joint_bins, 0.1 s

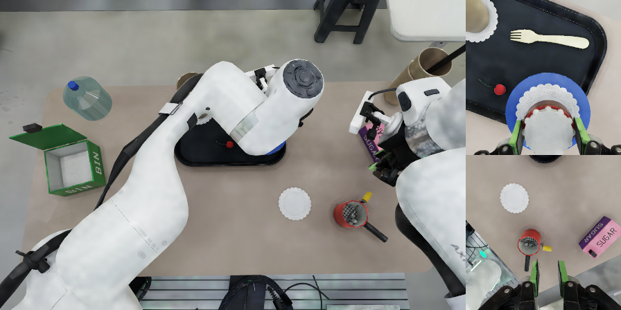R joints 2 -19 8 -119 2 100 -48, 446 -317 291, -1 1 -100, 86 -51 -1, 28. L joints -38 46 -11 -55 16 103 -72, 586 -104 127, 14 7 -99, 41 -91 -1, 65. Camera 314 -17 875, 25 1 -97, -1 -100 -1

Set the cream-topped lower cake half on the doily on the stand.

128 128 128 128 128 128 128 83 128 128 128 122 128 133 127 188
